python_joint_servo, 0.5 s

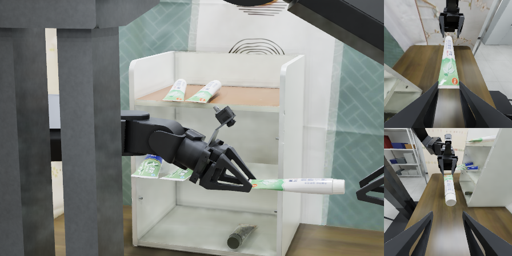R joints -28 57 46 -66 16 66 -67, 342 -326 211, 2 96 -28, 100 -2 2, 57. L joints 33 -15 -63 82 33 -35 -21, 345 -121 203, 2 -90 -43, -100 -2 0, 38. Camera -768 -379 532, 93 30 -20, 31 -95 0
right.servo_j([-0.490, 0.990, 0.807, -1.151, 0.279, 1.154, -1.171])
right.gripper.move(0.057)
left.servo_j([0.572, -0.269, -1.099, 1.429, 0.581, -0.606, -0.365])
left.gripper.move(0.038)

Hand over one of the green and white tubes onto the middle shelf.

right.servo_j([-0.522, 0.996, 0.850, -1.136, 0.329, 1.158, -1.232])
right.gripper.move(0.058)
left.servo_j([0.569, -0.259, -1.106, 1.430, 0.569, -0.600, -0.361])
left.gripper.move(0.000)
